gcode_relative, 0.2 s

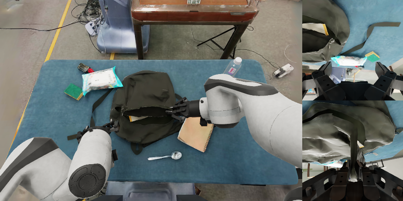R 481 -113 130, 14 83 -54, -95 26 15, 12. L 383 174 241, 57 24 -79, -31 95 7, 85. Camera 215 -40 855, 40 2 -91, 0 -100 -2

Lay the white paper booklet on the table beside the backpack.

T1 G91 G1 X12.9 Y-1.1 Z14.0 A0.4 B7.4 C0.4 S0.0
T2 G91 G1 X6.1 Y-9.8 Z-8.7 A3.2 B-1.8 C-6.3 S85.0
